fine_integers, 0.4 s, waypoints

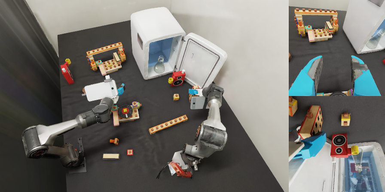R 385 -412 105, 50 -2 -87, 3 100 -1, 68. L 353 84 218, 87 -8 -49, 2 -98 18, 59. Camera -191 -45 1030, 51 -3 -86, -3 -100 1
38523,-41209,10499,299,26228,-224,6808,35328,8371,21838,25864,1609,14906,5890

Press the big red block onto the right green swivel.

38577,-41245,10584,303,26199,-197,2677,35308,8383,21839,25863,1606,14904,5942
